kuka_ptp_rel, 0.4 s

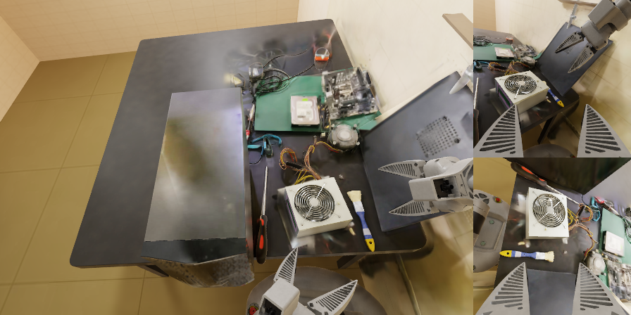R joints 77 15 171 -111 93 34 12, 559 -103 180, 34 30 -89, 89 20 41, 94. L joints 143 69 -38 -157 -79 14 19, 367 72 172, 69 -57 -45, -49 -82 28, 119. Camera 258 188 768, 54 14 -83, 10 -99 -10

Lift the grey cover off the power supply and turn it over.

R: PTP_REL {A1 -2.38, A2 -0.09, A3 0.07, A4 1.03, A5 -1.14, A6 0.63, A7 -2.74}
R: GRIP(93.2)
L: PTP_REL {A1 -7.27, A2 5.74, A3 12.50, A4 3.11, A5 3.97, A6 -7.60, A7 4.74}
